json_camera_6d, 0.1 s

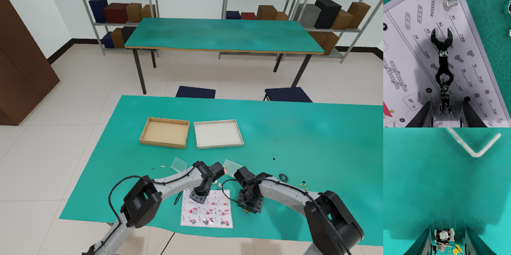R 251 370 834, 2 69 72, 90 30 -31, 30. L 40 333 863, -1 67 74, 47 -65 59, 26. Camera 883, 0 -66 -75
{"right": {"position": [0.251, 0.370, 0.834], "rotation": [0.433, -0.658, 0.616, 0.901, 0.304, -0.308], "gripper": 0.030}, "left": {"position": [0.040, 0.333, 0.863], "rotation": [-0.880, -0.356, 0.313, 0.474, -0.650, 0.593], "gripper": 0.026}}

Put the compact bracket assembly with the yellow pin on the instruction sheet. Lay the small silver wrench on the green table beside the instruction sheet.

{"right": {"position": [0.249, 0.368, 0.837], "rotation": [0.430, -0.667, 0.608, 0.903, 0.312, -0.296], "gripper": 0.029}, "left": {"position": [0.040, 0.333, 0.863], "rotation": [-0.880, -0.356, 0.313, 0.474, -0.650, 0.593], "gripper": 0.024}}
